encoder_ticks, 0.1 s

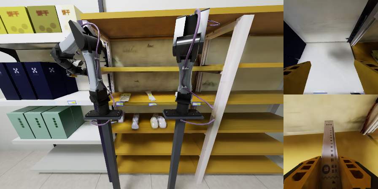R joints -32 57 69 -40 -23 -13, 289 -336 342, 90 -11 -42, -11 -99 2, 35. L joints 64 90 73 -40 48 48, 272 511 209, 83 0 -56, 1 -100 1, 93. Camera -445 -4 264, 95 2 -31, 1 -100 -2
1687,2692,2837,1591,1790,1905,35,2779,3068,2875,1593,2598,2595,93

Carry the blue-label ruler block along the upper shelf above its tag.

1570,2717,2842,1523,1633,1794,0,2779,3068,2875,1593,2598,2595,93
